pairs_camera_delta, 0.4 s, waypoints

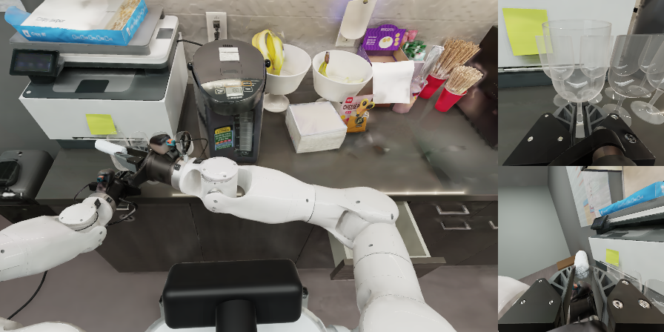R -302 -32 655, -92 -28 27, 38 -53 75, 14. L -377 20 876, 8 -52 85, 99 10 -3, 7. Camera 756, 4 -61 -79

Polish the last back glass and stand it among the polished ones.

R: position x=+0 y=+0 z=+0 rotation rx=+0.0 ry=+0.1 rz=+0.1 grip=-14 | L: position x=+1 y=+1 z=+7 rotation rx=+0.2 ry=+0.1 rz=+0.2 grip=-7
